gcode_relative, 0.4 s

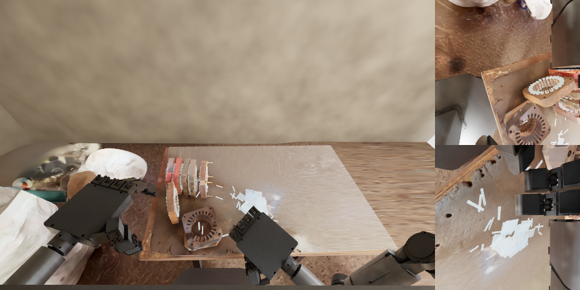R 270 -106 70, 39 -8 -92, -92 -7 -39, 10, tips -110 -59 135, -101 -70 132, -75 -82 131, -51 -80 42, -34 -101 43. L 251 230 228, -8 -12 -99, 91 41 -12, 131, tips -106 20 158, -179 163 137, -155 185 138, -47 84 40, -28 103 41. Base. Camera 33 -1 757, 72 0 -70, 0 -100 1

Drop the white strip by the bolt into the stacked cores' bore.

T1 G91 G1 X10.5 Y-0.2 Z24.6 A-1.3 B5.5 C-2.1 S9.4
T2 G91 G1 X0.0 Y0.0 Z0.0 A0.0 B0.0 C0.0 S129.9
